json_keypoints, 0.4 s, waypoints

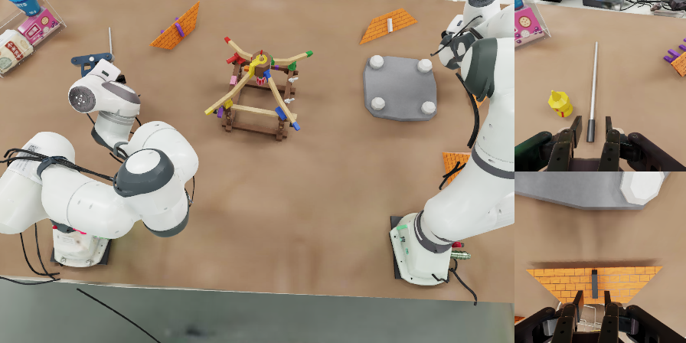R 595 -738 108, 7 -44 -90, 99 15 0, 31. L 468 526 87, 67 17 -72, 25 -97 0, 34. Camera -262 -6 1205, 35 0 -94, 5 -100 2
{"right": {"points": [586.8, -685.4, 215.5, 570.0, -741.4, 107.7, 620.0, -733.8, 107.8]}, "left": {"points": [387.9, 504.9, 173.5, 475.0, 499.8, 86.9, 461.7, 551.8, 87.0]}}

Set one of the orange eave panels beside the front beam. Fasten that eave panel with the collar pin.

{"right": {"points": [586.9, -685.0, 215.9, 570.1, -741.2, 108.2, 620.2, -733.5, 108.3]}, "left": {"points": [346.4, 503.9, 153.4, 434.0, 499.0, 67.3, 420.7, 551.1, 67.6]}}
